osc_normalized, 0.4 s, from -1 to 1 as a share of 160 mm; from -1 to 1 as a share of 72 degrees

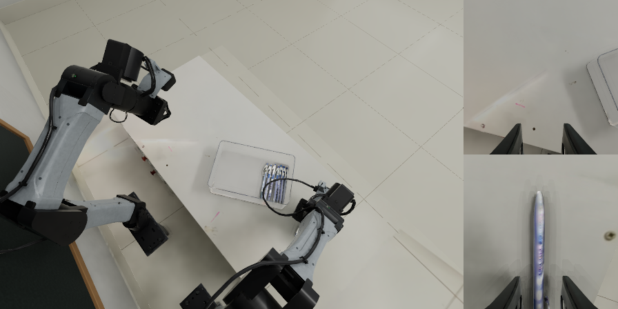R 424 -166 34, 27 7 -96, 30 -95 1, 29. L 253 303 276, 48 12 -87, 25 -97 0, 29. Camera 134 -118 809, 29 33 -90, 75 -67 0

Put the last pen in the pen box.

[-0.002, 0.000, 0.004, 0.000, -0.001, 0.000, 0.40, 0.000, 0.000, 0.000, 0.000, 0.000, 0.000, 0.38]
